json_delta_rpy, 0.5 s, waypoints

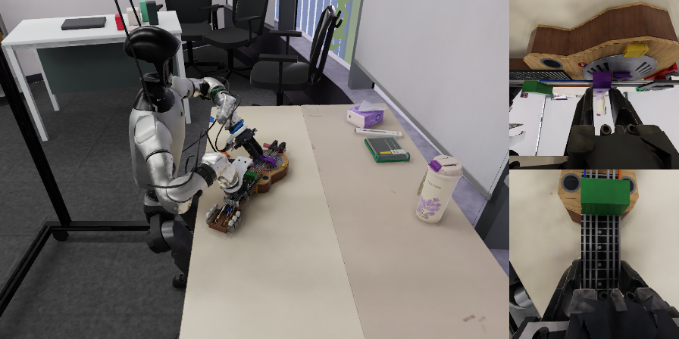R 228 -91 34, 24 45 -86, 89 -46 1, 44. L 287 62 79, 62 -34 -71, 47 88 0, 22. Camera 257 -963 768, 1 81 -59, 100 -2 0

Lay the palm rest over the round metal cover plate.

{"right": {"position": {"x": 0.1, "y": -0.1, "z": 0.1}, "rotation": {"roll": 0.0, "pitch": 0.1, "yaw": 0.0}, "grip": 0.36}, "left": {"position": {"x": 0.1, "y": 2.2, "z": -2.3}, "rotation": {"roll": -0.1, "pitch": 0.0, "yaw": 0.0}, "grip": 0.07}}
